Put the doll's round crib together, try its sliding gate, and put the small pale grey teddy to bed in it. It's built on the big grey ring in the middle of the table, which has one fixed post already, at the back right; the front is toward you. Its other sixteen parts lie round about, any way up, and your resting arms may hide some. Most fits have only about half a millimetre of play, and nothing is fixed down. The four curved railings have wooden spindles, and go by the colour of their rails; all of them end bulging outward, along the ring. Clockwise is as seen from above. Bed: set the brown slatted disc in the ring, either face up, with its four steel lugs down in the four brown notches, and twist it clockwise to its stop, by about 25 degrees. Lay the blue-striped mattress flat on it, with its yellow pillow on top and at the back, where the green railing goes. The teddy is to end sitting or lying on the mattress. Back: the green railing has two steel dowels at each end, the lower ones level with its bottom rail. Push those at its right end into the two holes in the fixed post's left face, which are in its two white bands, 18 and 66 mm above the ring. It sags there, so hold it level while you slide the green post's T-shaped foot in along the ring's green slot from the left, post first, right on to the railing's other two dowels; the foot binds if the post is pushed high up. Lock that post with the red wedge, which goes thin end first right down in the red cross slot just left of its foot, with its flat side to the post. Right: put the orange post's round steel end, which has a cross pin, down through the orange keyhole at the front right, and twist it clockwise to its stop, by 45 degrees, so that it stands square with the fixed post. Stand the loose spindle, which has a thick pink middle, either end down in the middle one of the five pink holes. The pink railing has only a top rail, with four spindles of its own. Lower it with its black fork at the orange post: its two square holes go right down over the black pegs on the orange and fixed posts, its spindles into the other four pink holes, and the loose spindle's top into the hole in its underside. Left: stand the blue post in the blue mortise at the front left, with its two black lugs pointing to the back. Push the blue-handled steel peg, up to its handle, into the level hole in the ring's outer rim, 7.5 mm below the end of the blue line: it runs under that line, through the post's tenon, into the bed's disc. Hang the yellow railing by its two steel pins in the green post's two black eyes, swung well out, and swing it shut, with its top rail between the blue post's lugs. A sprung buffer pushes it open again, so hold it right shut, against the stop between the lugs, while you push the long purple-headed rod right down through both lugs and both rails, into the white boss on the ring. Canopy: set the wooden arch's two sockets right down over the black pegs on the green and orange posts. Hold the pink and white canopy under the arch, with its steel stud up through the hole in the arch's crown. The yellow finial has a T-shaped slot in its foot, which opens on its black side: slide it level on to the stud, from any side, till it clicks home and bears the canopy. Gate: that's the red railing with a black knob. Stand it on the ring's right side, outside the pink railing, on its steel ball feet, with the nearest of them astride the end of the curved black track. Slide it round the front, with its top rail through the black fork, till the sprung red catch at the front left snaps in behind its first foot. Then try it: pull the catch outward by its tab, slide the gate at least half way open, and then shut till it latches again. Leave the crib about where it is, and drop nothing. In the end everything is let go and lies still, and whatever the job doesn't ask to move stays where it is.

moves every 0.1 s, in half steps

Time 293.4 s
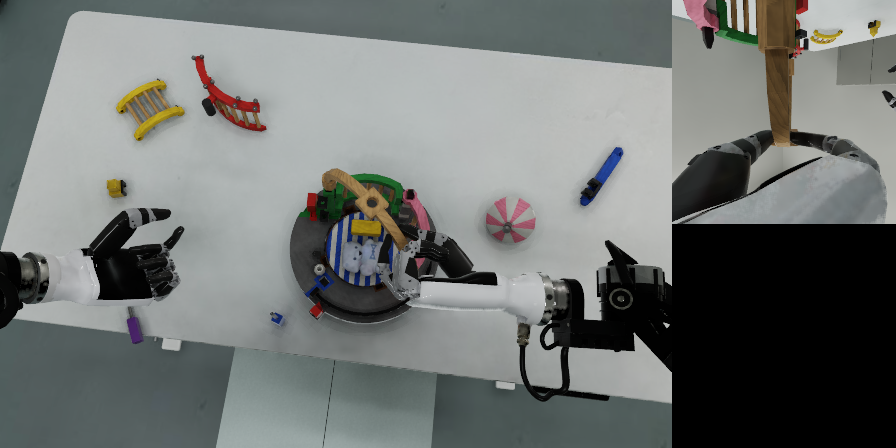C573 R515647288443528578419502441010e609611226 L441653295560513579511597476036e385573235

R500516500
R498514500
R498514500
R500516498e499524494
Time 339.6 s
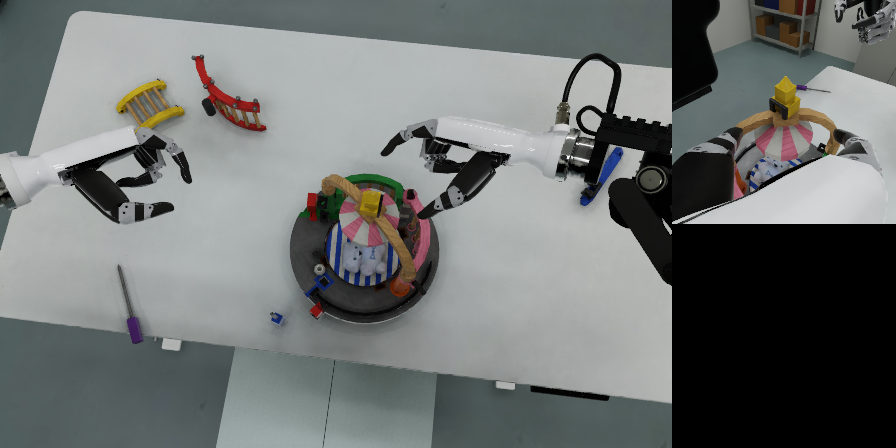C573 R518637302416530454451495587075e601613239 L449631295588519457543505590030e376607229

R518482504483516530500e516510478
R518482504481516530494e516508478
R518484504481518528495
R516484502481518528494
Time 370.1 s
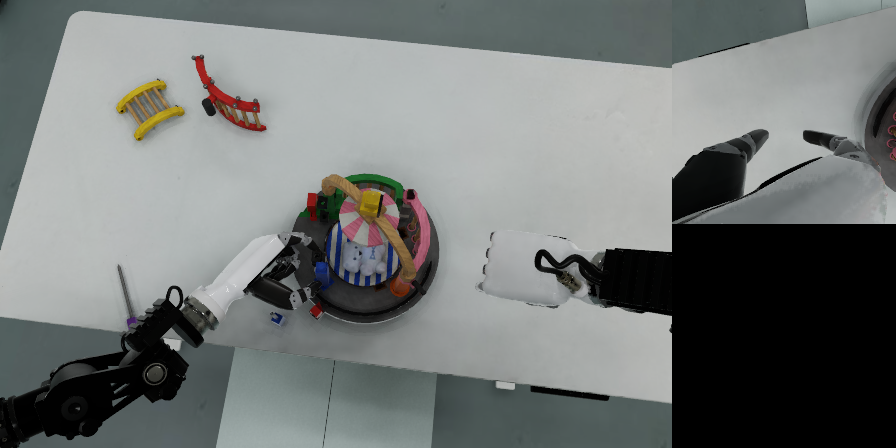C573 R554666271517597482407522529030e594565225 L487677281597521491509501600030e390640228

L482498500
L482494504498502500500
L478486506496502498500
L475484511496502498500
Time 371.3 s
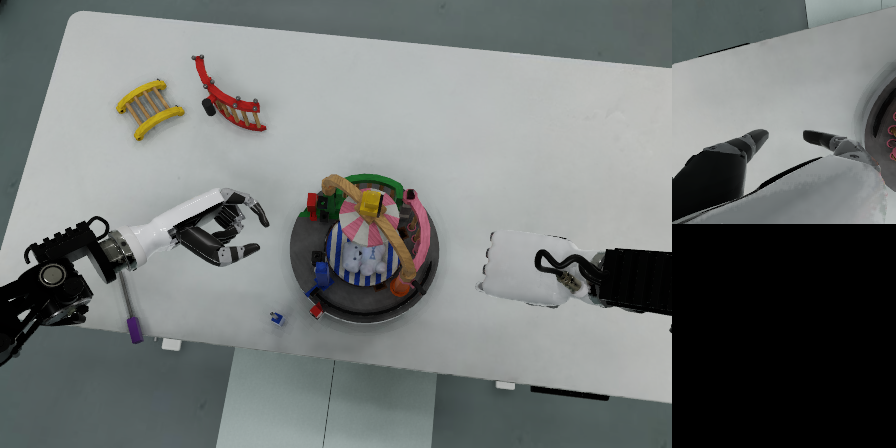C573 R554666271517597482407522529030e594565225 L466660292596502472526526593030e381623231

L431432555477514488500
L459460536487508493500
L488482521
L502496502
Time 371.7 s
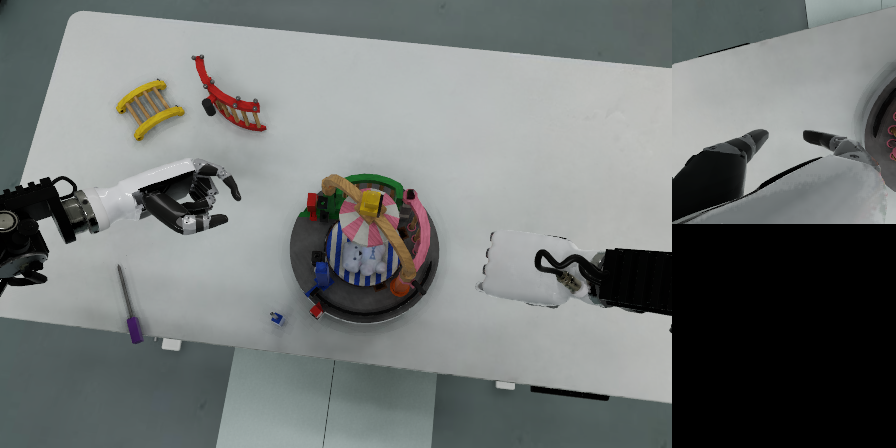C573 R554666271517597482407522529030e594565225 L459653298595495468532532589030e381619235

hold
hold
L498508504e502502504
L489528515500498498500e509506513
L478550526e518514522
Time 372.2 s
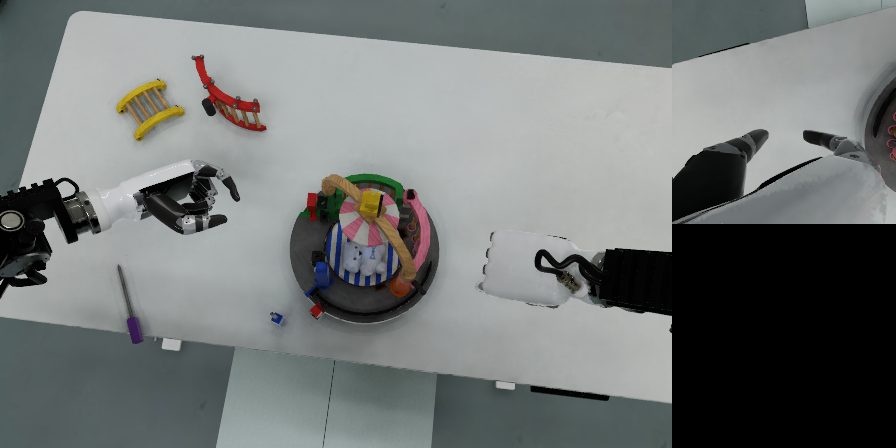C573 R554666271517597482407522529030e594565225 L457658299595495469531532589030e383620237

L471562531e525516530
L470560527e527516533
L476548522502500502500e525512530
L485528515e518508520
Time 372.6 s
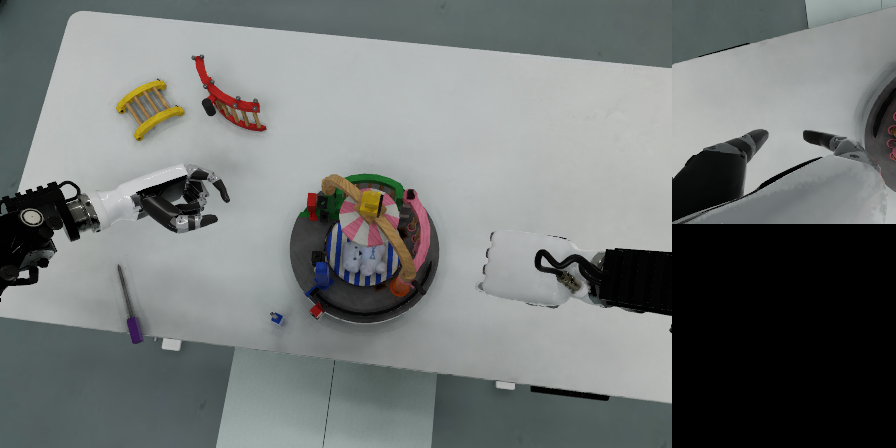C573 R554666271517597482407522529030e594565225 L451670303595496469531533589030e387623242

L495508509e509504511
hold
hold
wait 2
R488492503502502502500e498498498
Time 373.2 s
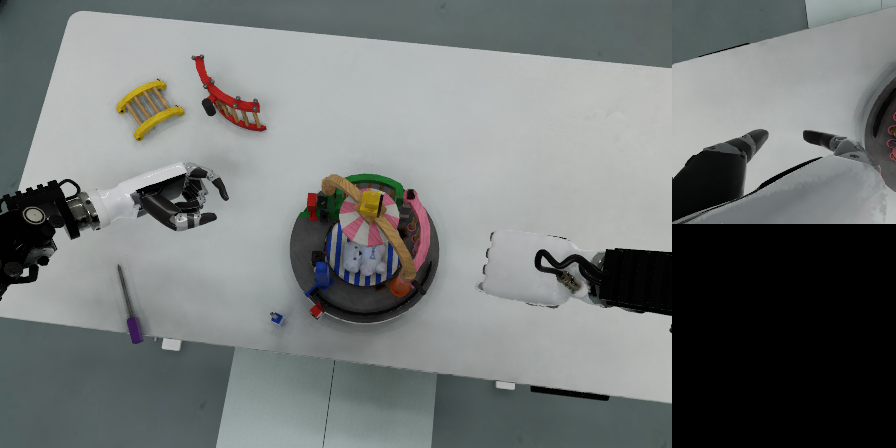C573 R554666271517597482407522530030e593564225 L450670304595496469531532589030e388623243

R455472512504502502500e486488501
R413450517506500503500e467474507
R382436506506496501500e451464509
R372436484502494498500e440460506
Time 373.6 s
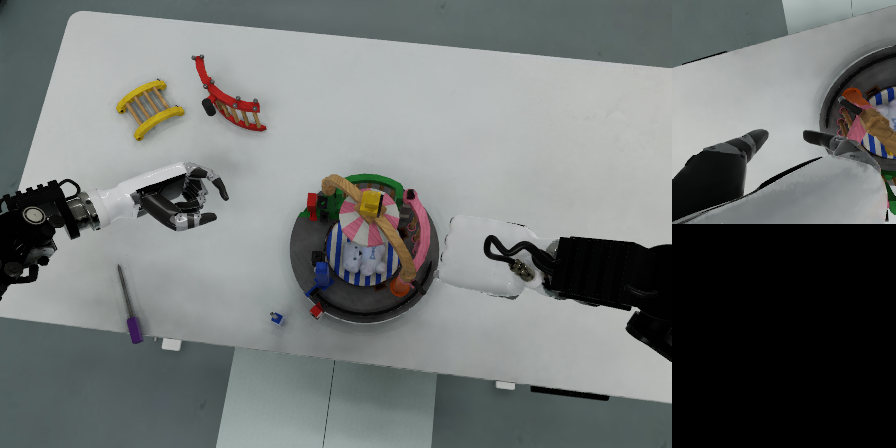C573 R536656272515598484407519532030e587560226 L450670304595496469531532589030e388623243

R377444460499492494500e438460502
R398462444497490490500e440464498
R426476441497490490500e449472497
R460488460497494492500e467482495
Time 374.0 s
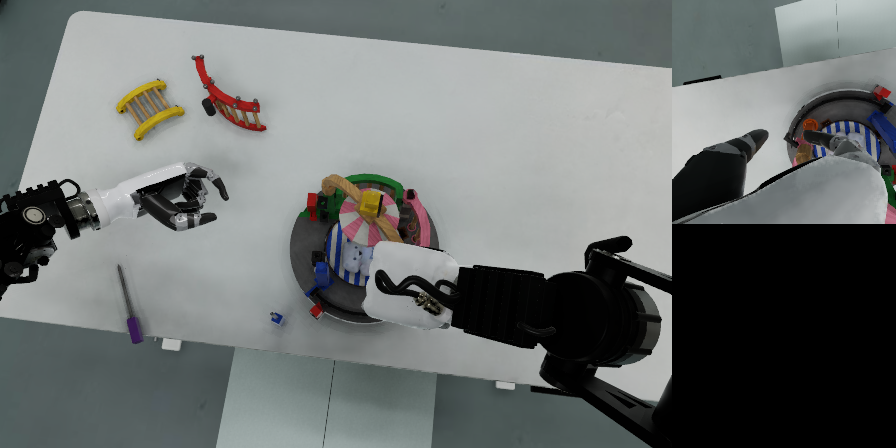C573 R518649262520596482407524527030e577554226 L450670304595496469531532589030e388623243

R486496483e486492497
hold
hold
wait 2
R498504498500498498500e498502504
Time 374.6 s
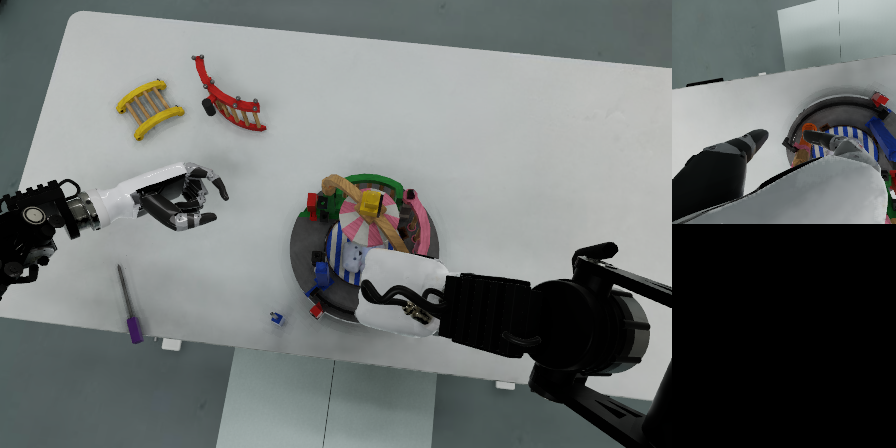C573 R517648261522596482407526526030e575553227 L450670304595496469531532589030e388623243

R496514498500494496500e498508516
R492526499499488494500e497518532
R486536497499484492500e497530549
R476544496499480492500e496542561
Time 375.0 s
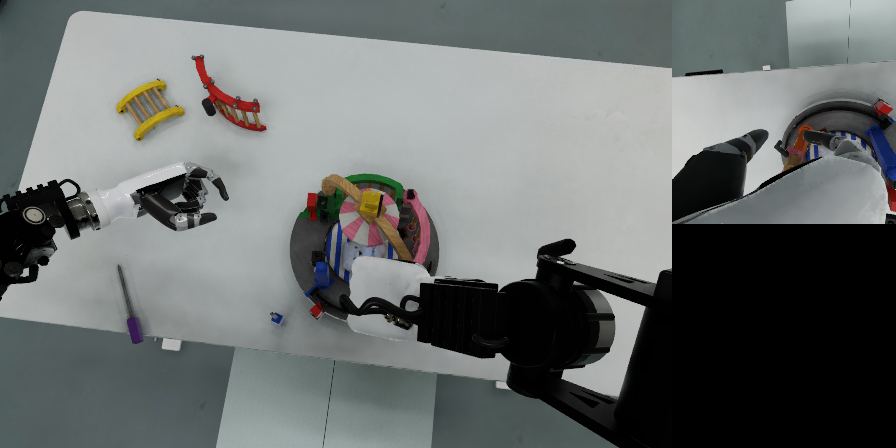C573 R515654261528595485406531517030e575558233 L450670304595496469531532589030e388623243

R465550495497476494500e493556569
R453552495500476498500e493570573
R439550496500478504500e495582573
R427546497501480510500e495594567
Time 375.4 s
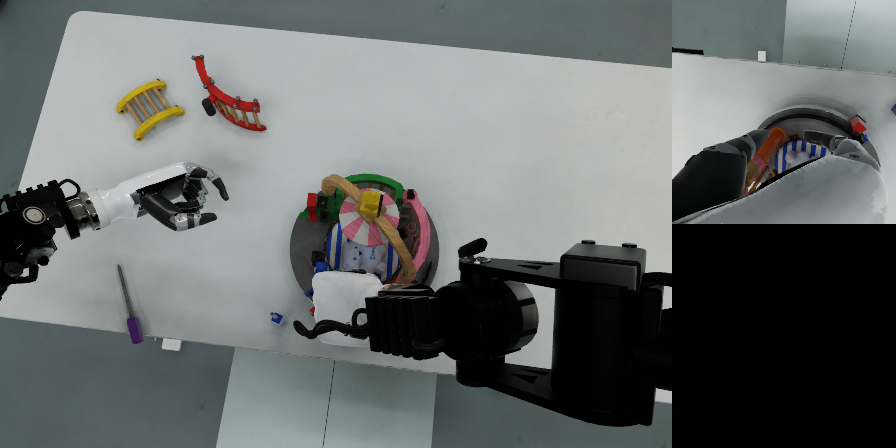C573 R505663261531595493405531502030e573572247 L450670304595496469531532589030e388623243

R420538500504484516500e494604561
R416528500504488520500e495608551
R416518504502496522500e494610539
R421510510502502524500e493608527
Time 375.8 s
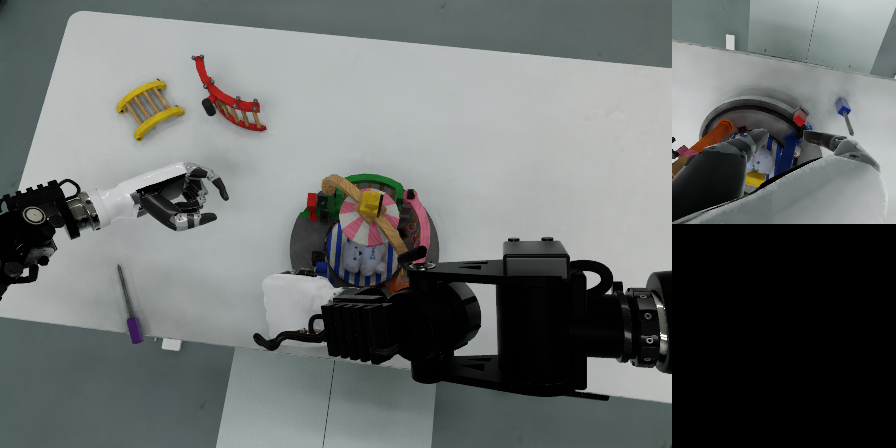C573 R489667264518598500402518497030e572592256 L450670304595496469531532589030e388623243

R429504515502506524500e492602517
R443502518500510520500e493590509
R457500516498512516500e492574503
R469500513499510514500e496556498
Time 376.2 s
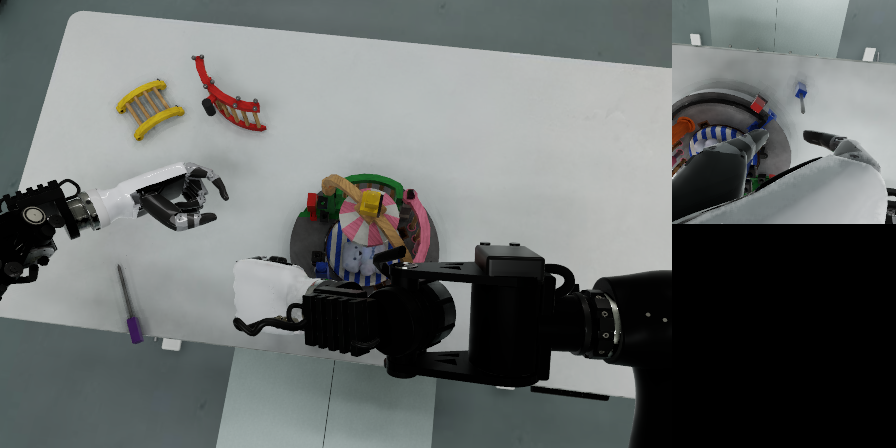C573 R478667268505600501400505503030e571608258 L450670304595496469531532589030e388623243

R483500510499506508500e498534498
R494502503e498514498
hold
hold
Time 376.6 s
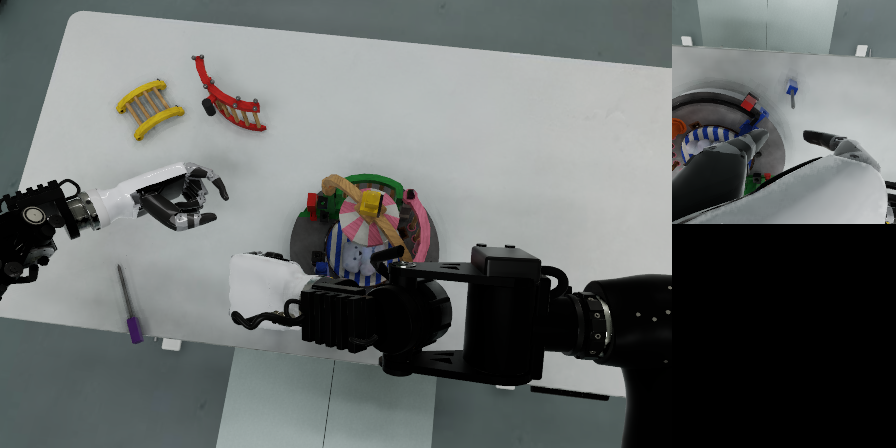C573 R477667269503600500400503505030e570612257 L450670304595496469531532589030e388623243

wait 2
R494520499e496516498
R481550492500502502500e486544497
R476560484498502504500e483552496
R486536485e492530497
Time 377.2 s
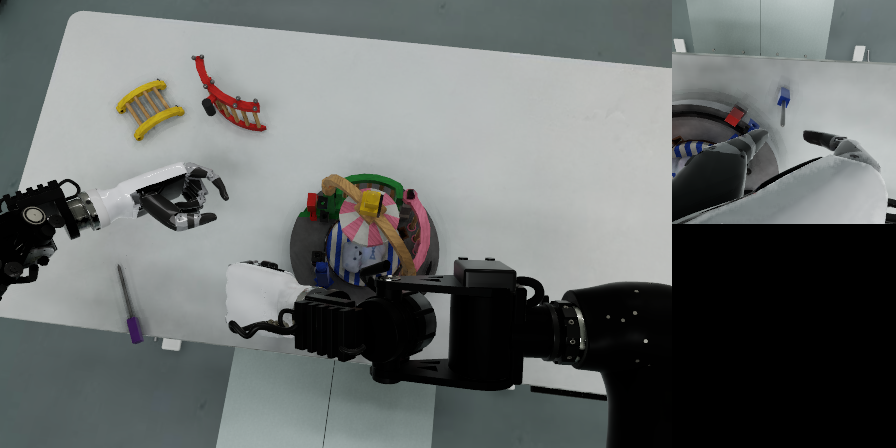C573 R474675267501600500400501506030e568618257 L450670304595496469531532589030e388623243

R496510496
hold
hold
hold
R500510500500500500487
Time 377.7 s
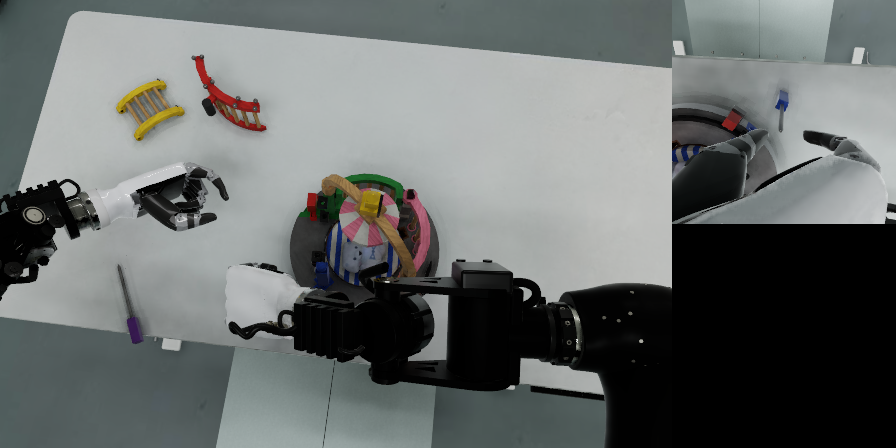C573 R473675267501600500400501506030e568619257 L450670304595496469531532589030e388623243

R500520500500500500487
R502524498500500500494
R502514500
R500510500
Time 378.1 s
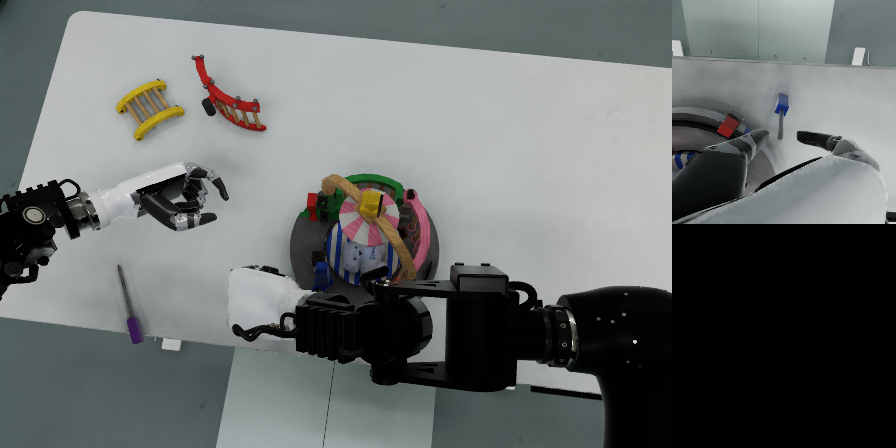C573 R474679267501600500400501506022e568621256 L450670304595496469531532589030e388623243

R500512500
R500516498
R502516500
R502514500e498494502
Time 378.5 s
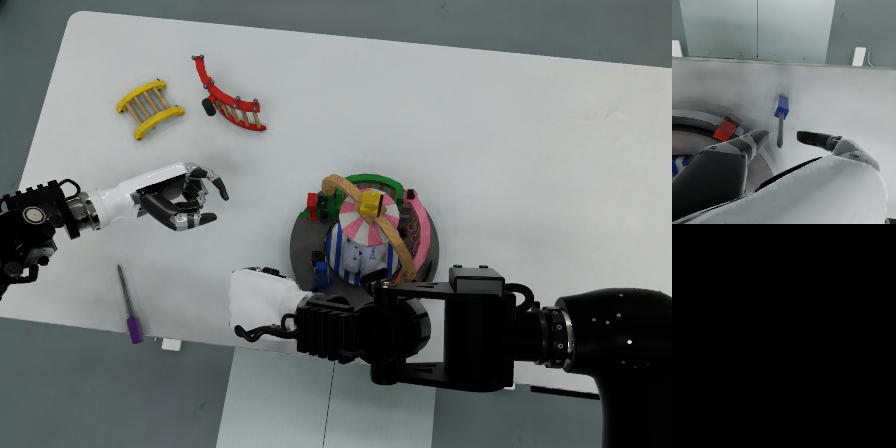C573 R474681267500600500400501506022e568622256 L450670304595496469531532589030e388623243

R500508500e498492502
R502502504
hold
hold
hold
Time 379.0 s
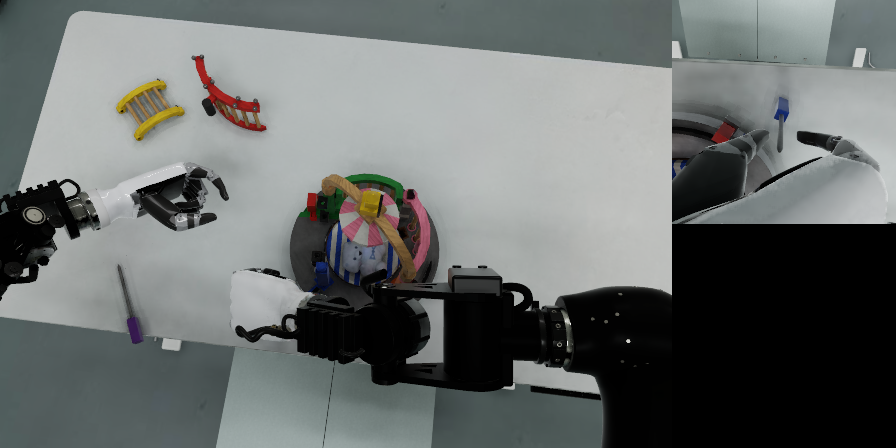C573 R474682267501600499400501506022e568621256 L450670304595496469531532589030e388623243

R500500502500500500479
R500500500500502500479
hold
hold
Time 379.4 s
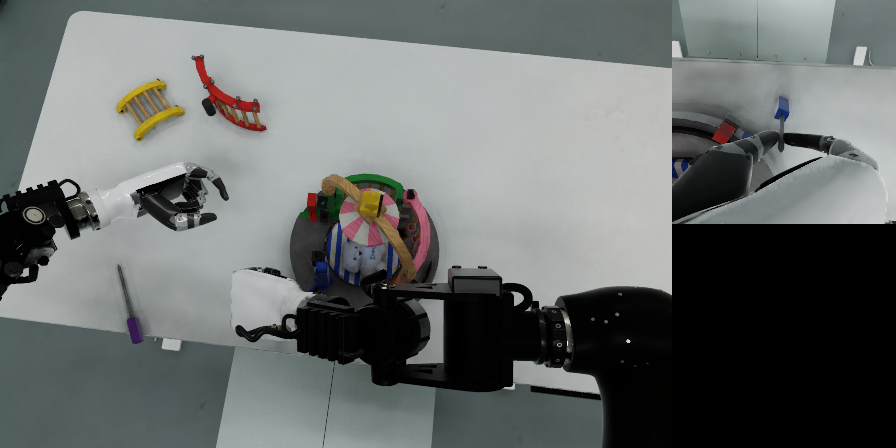C573 R474682267501600500400501507002e568621256 L450670304595496469531532589030e388623243

hold
hold
R500494500
R500488500
R500484502
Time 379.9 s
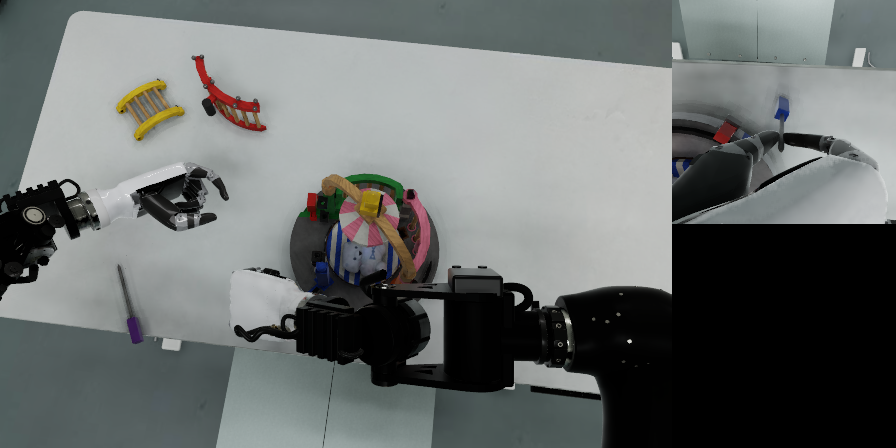C573 R473681266501600499400501507002e568621257 L450670304595496469531532589030e388623243

R500484502
R502490502
R502496502
hold
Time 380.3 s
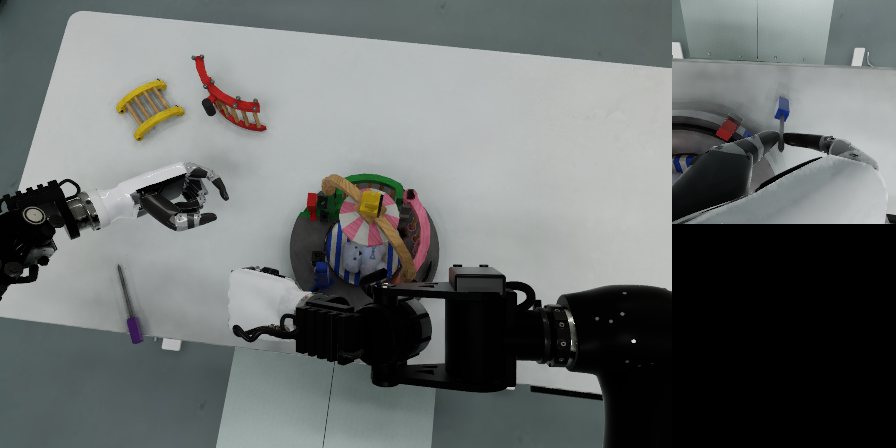C573 R474679267501600499400501507002e569620257 L450670304595496469531532589030e388623243

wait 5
R497482508495502509500
R496464517490504519500
R497456526490506523500
R501458526488506521500
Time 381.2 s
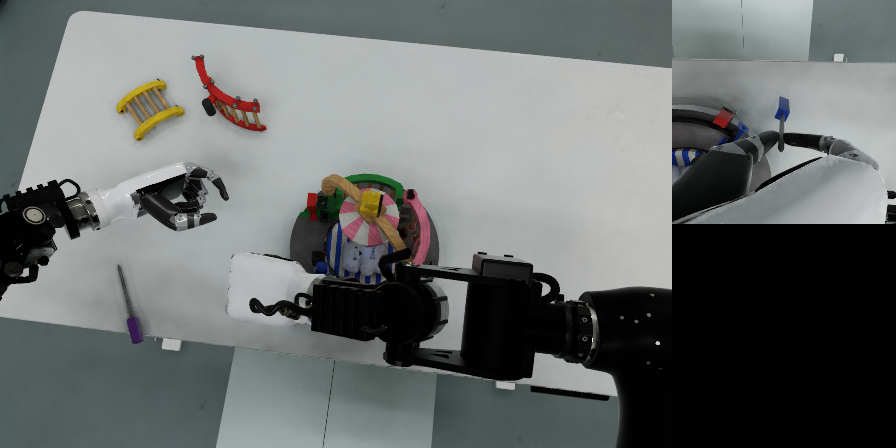C573 R472672269488599493401489509002e573619255 L450670304595496469531532589030e388623243

R498458524486506521500
R499458526488508523500
R498458524488508523500
R498460522486508523500
